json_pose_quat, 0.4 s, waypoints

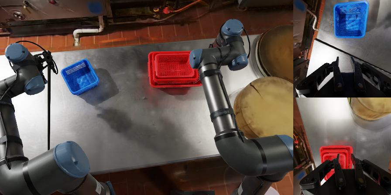R 707 -357 238, 0 0 -100, -100 -2 0, 42. L 646 499 213, 13 8 -99, -86 -49 -15, 42. Camera 161 25 1255, 34 -5 -94, -2 -100 4
{"right": {"position": [0.707, -0.357, 0.238], "rotation": [0.002, -0.714, 0.700, 0.000], "gripper": 0.042}, "left": {"position": [0.646, 0.499, 0.213], "rotation": [0.067, -0.862, 0.501, -0.035], "gripper": 0.042}}

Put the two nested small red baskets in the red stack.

{"right": {"position": [0.707, -0.391, 0.259], "rotation": [0.003, -0.715, 0.699, -0.001]}, "left": {"rotation": [0.066, -0.862, 0.501, -0.034]}}
